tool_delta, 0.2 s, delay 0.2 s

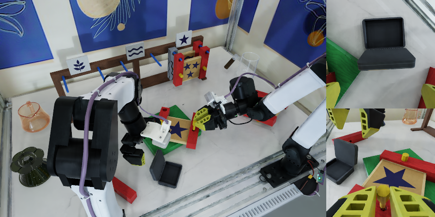R 119 594 532, -94 28 -19, -20 -2 98, 14. L -41 592 416, 33 93 -14, -38 0 -92, 93. Camera 693, 0 70 71, 100 0 0

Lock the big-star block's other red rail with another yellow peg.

R499501501500500501495 L500500500
